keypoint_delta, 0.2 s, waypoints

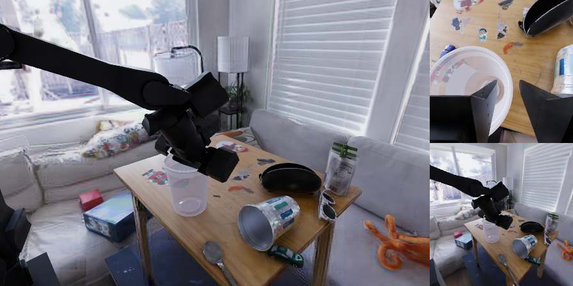R -26 272 488, 28 82 50, 80 9 -59, 30. Camera 402, 0 39 92, 100 1 0

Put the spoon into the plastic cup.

R500460500504500497496500503
